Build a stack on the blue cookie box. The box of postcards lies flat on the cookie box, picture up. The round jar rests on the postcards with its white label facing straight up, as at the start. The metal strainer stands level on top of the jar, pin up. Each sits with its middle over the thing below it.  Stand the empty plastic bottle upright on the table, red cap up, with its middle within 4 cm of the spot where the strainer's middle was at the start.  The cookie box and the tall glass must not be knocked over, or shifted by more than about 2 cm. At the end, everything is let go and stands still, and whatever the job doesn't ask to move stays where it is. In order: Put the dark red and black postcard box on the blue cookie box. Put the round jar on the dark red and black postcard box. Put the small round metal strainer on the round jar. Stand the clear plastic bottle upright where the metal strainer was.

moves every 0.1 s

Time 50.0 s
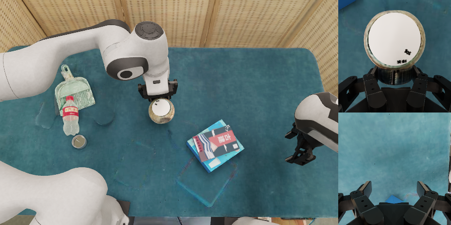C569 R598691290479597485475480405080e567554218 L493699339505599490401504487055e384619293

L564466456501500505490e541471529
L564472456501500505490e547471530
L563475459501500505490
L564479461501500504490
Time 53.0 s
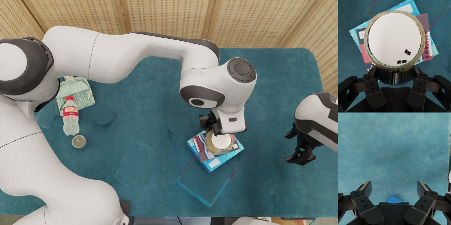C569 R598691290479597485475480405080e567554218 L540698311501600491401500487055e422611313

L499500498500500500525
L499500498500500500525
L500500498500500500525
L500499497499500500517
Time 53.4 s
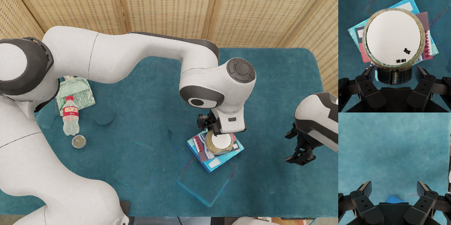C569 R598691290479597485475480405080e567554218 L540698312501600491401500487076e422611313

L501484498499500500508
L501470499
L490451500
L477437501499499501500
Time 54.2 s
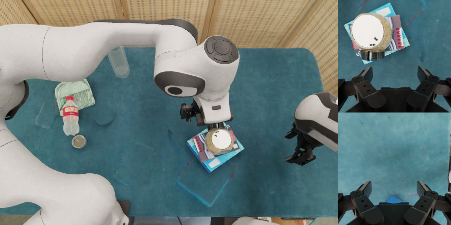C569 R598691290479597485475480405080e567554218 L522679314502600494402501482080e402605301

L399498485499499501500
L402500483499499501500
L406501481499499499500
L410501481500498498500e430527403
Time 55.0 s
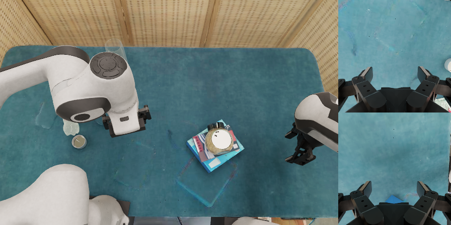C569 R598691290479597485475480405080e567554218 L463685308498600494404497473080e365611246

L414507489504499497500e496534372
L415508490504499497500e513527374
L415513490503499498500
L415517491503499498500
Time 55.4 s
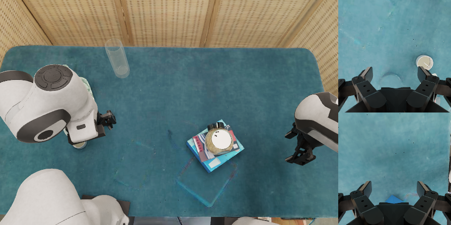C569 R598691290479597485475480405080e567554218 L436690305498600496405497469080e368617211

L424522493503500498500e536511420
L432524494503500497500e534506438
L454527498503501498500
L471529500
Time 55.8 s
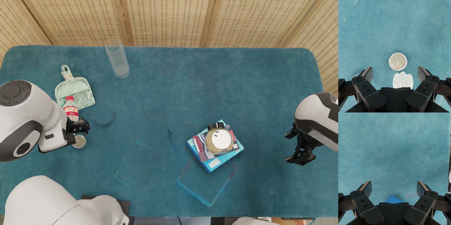C569 R598691290479597485475480405080e567554218 L416698302500600499406500466080e377620190

L487520503501503499500
L496511505500503500500
L497503506500503500500
L496500507501503501500
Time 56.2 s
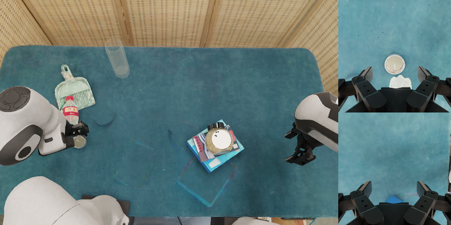C569 R598691290479597485475480405080e567554218 L415702301501600498406500467080e378620189

L496499507
L496499506
L496499505
L496500504
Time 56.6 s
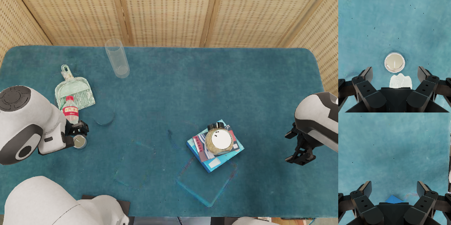C569 R598691290479597485475480405080e567554218 L414702302500600499405500468080e378620190

L497500503
hold
hold
hold
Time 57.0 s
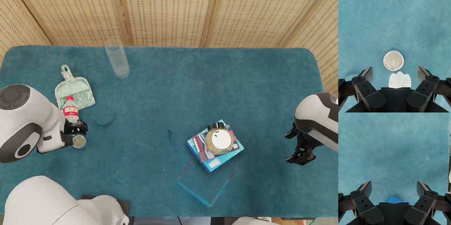C569 R598691290479597485475480405080e567554218 L413702303500600499405500469080e377619191

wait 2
L502511500
L503522501
L504534500
L504540499
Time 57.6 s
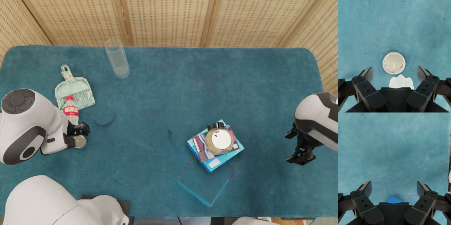C569 R598691290479597485475480405080e567554218 L414708303500600500405500470080e376620192

L503534500
L502526501e491497515
L501516502e493495513
L500511502
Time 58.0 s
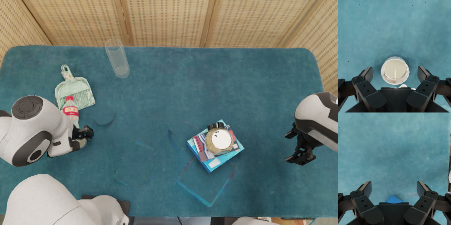C569 R598691290479597485475480405080e567554218 L414716303501600499404501471080e374621195

L500506501
L501503501
hold
hold
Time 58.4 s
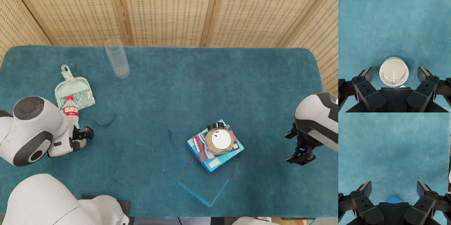C569 R598691290479597485475480405080e567554218 L414717303501600499404500471080e374620196

L502500501
L502500501
hold
hold
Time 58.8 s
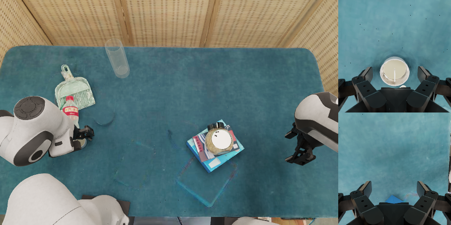C569 R598691290479597485475480405080e567554218 L414717303500600499405500469080e374620196

hold
hold
hold
hold
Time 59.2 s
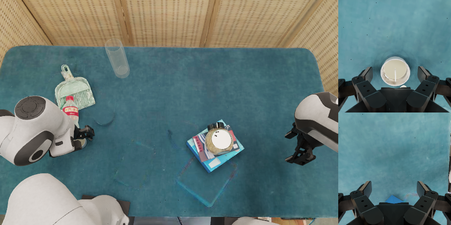C569 R598691290479597485475480405080e567554218 L414718303500600499405500469080e373620196

L500500499500500500460
L500500499500500500460
L500500499500500500460
L500499500500500500460
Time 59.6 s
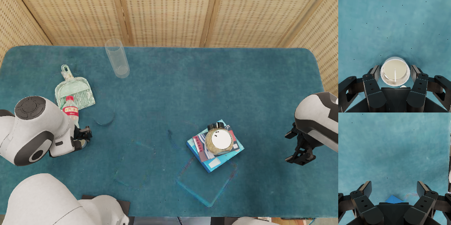C569 R598691290479597485475480405080e567554218 L414718303500600499405500469052e373620196

L500499500500500500465
L500499500500500500474
L503491500500500500475
L506482500500500500475
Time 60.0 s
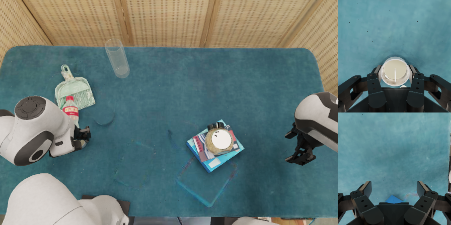C569 R598691290479597485475480405080e567554218 L414717304500600500405500469046e373620197

L523472501500500500475
L540464500
L559460498e488489527
L571459497e481490544
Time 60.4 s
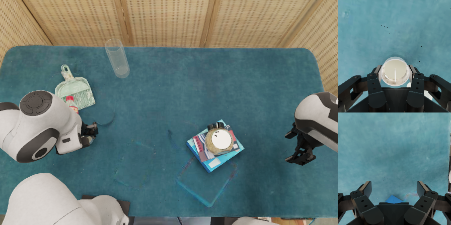C569 R598691290479597485475480405080e567554218 L426708305502600502405502468046e372617201

L578460498497501501490
L580461498497501502490
L580462499497501502490
L580463499
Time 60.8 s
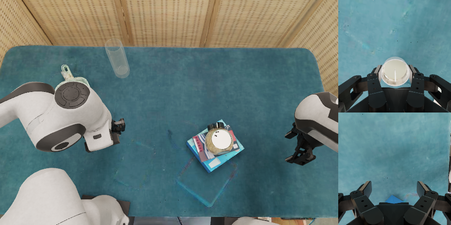C569 R598691290479597485475480405080e567554218 L451697304502600501405502469046e366612222

L579464500
L577465501e511473607
L576467502498499502490e526464605
L576468503498499503490
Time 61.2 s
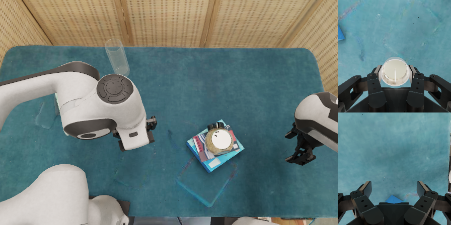C569 R598691290479597485475480405080e567554218 L477688303503600500405503470046e368607253

L579470503498499503490
L581471503499499503490
L583473503499499503490
L584474503499499503490
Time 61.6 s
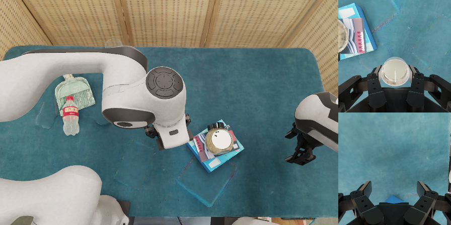C569 R598691290479597485475480405080e567554218 L502681302503600500405502470046e384597279

L585478502499499503490e590448548
L586482502499498503490e595451537
L583491503499498503490
L580497503500498503490
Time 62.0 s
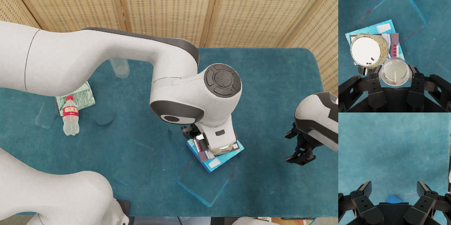C569 R598691290479597485475480405080e567554218 L528677300503600499405502470046e409586293

L562509504500498503490
L545518503499498502490
L523518504498498502490
L508516505497498502490e519495500
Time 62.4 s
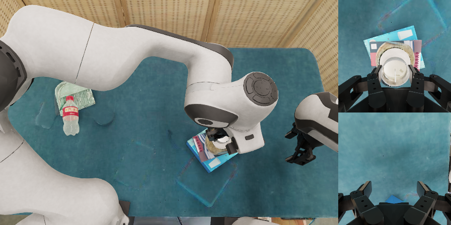C569 R598691290479597485475480405080e567554218 L542682300501600501405501470046e427582297

L501510505498498501490e508497499
L499507503
L499503501
hold
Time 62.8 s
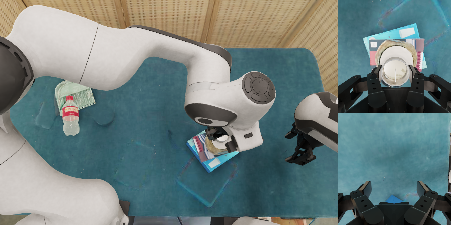C569 R598691290479597485475480405080e567554218 L542684301501600501405501468046e428581297

L500501498
L500501498
L500501498
L500500498
L500500498
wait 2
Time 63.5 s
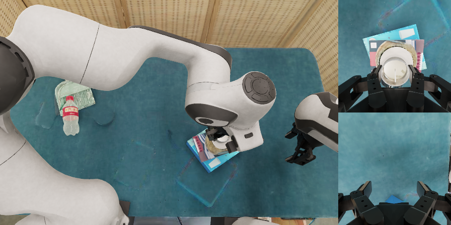C569 R598691290479597485475480405080e567554218 L542684301501600500405501468046e429581297

hold
hold
hold
L499500501499501500534
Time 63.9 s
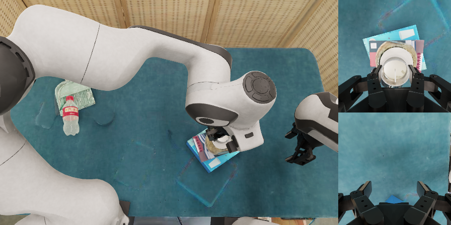C569 R598691290479597485475480405080e567554218 L542684301501600499405500468046e429581297

L499500501499501500534
L499499500500501500534
L499499500500501500525
L499486500500500500516
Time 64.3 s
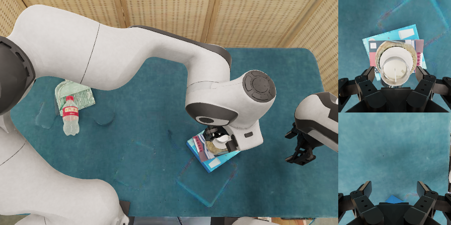C569 R598691290479597485475480405080e567554218 L542684301500600499405500469077e429581296

L499473500500500500507
L488456504499500500500
L475445509498500500500
L450454518496501499500
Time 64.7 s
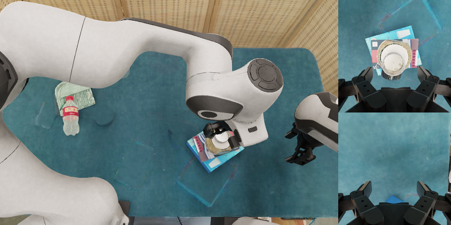C569 R598691290479597485475480405080e567554218 L540673302500600498405499469080e423580293

L430468524494501498500
L416486525491501496500e411528477
L410498522489501495500e407536473
L410504518488501494500
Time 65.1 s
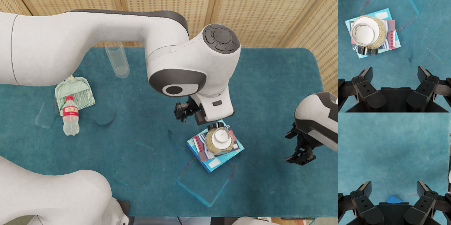C569 R598691290479597485475480405080e567554218 L516669313499600492405496470080e404583286

L414506515488502493500
L418507513488502493500
L420508513488503493500
L421511515488503493500e448537462
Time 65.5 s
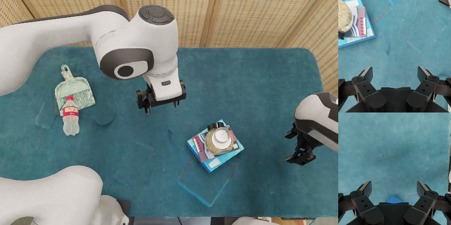C569 R598691290479597485475480405080e567554218 L490673320502598480404496472080e385592276

L422513516488503493500e457533463
L422514518488502493500
L422513521489502494500
L422513522489502495500
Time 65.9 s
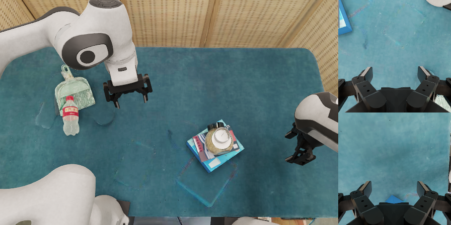C569 R598691290479597485475480405080e567554218 L465678326506594468403497474080e375598266

L422513523489502495500
L422515524489502496500
L421517525489502496500e491517497
L421518525490502497500e493516502
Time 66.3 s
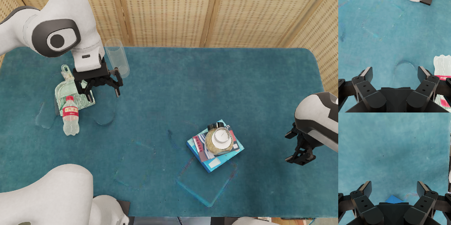C569 R598691290479597485475480405080e567554218 L442683333509590456403498476080e372602263

L420520525491502497500
L418521525492503498500
L418523525492503499500
L424526522493503500500
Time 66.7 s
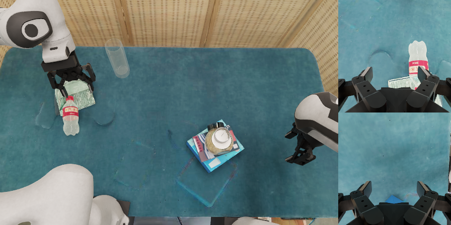C569 R598691290479597485475480405080e567554218 L417689339511585449403499477080e371605264

L432528519493503500500
L455530509495502500500
L474531500496502500500
L490524496497502500500
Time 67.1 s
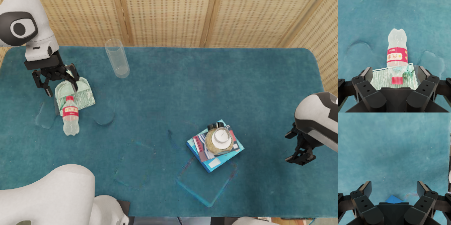C569 R598691290479597485475480405080e567554218 L402696342511583445402499478080e371608266

L497516496
L499509498
L499506499
L497505499
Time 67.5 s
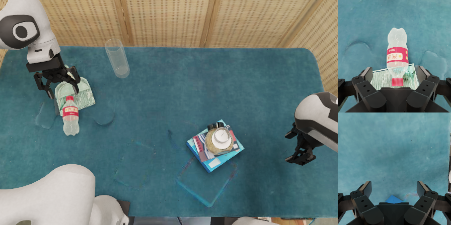C569 R598691290479597485475480405080e567554218 L402698341511582445402499479080e370609267

L497505499
L498505499
L500504500
L501502501
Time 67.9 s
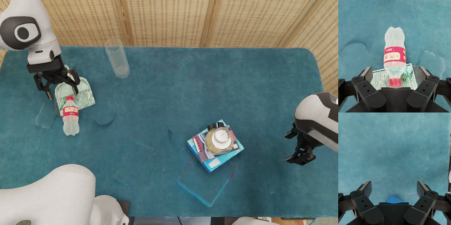C569 R598691290479597485475480405080e567554218 L401700341509582444402498480080e370611267

hold
L501498501
L501498501
hold
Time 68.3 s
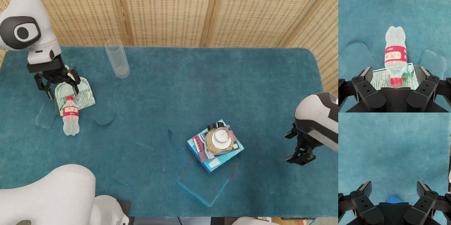C569 R598691290479597485475480405080e567554218 L402700341510582444402499480080e370612267

hold
hold
hold
hold
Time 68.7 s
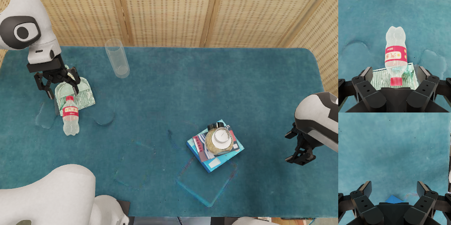C569 R598691290479597485475480405080e567554218 L402699342510582444402498480080e369612267

L500510491
L500520484
L502533475
L505544469
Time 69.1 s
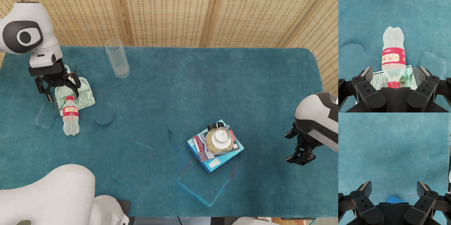C569 R598691290479597485475480405080e567554218 L401704338508581443402496481080e369613266

L507542472
L508535478503499498500
L507524485503499498500
L506516491503499498500
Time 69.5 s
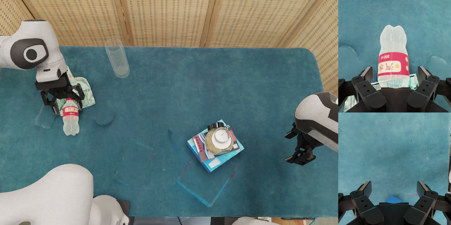C569 R598691290479597485475480405080e567554218 L402713331509581442402497481080e366617262

L504510495503499499500
L503507498503499499500
L502506499503499499500
L502506499
L502506498
